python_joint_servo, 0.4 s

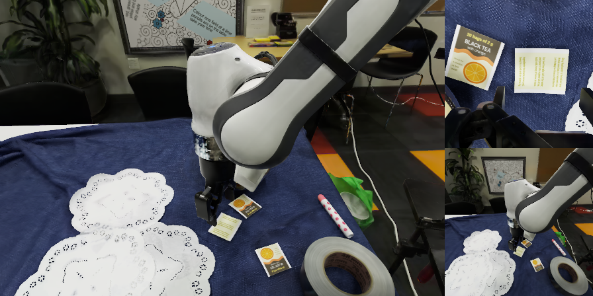R joints 3 38 -3 -107 3 144 7, 630 -1 53, -2 0 -100, 18 98 -1, 77. Camera 502 354 479, 27 -78 -56, -95 -32 -2
arm.servo_j([0.049, 0.664, -0.053, -1.868, 0.058, 2.512, 0.126])
arm.gripper.move(0.077)

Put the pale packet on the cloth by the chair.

arm.servo_j([0.044, 0.745, -0.049, -1.837, 0.073, 2.581, 0.138])
